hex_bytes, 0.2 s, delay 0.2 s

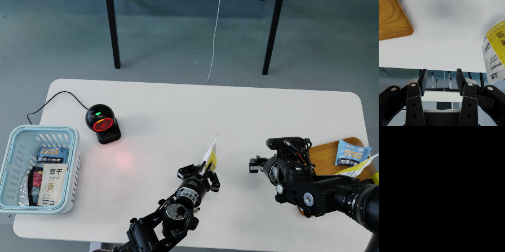R 226 961 349, -3 84 54, -100 0 -6, 49. L 53 1042 354, 35 56 75, -92 5 39, 16. Camera 1167, 0 90 43, 100 0 0

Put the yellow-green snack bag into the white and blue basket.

8008008008008008006DB7E594078782E83B815D9D
